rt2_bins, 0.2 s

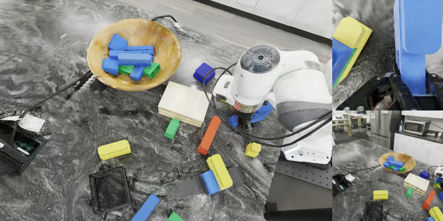R 238 65 34, -16 -11 -98, -52 85 -1, 32. Camera 385 428 697, 13 -43 -89, -95 -31 1

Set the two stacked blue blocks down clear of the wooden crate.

0 128 128 129 128 128 129 106
